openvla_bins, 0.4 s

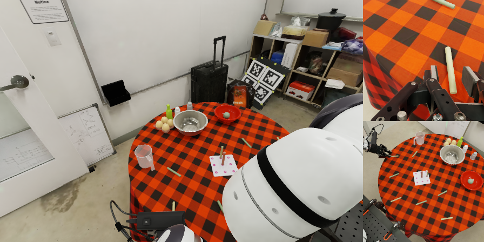R -39 355 649, 5 -4 100, 100 -2 -5, 40. Camera 709, -4 -78 -62

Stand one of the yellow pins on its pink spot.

129 133 132 128 128 129 114
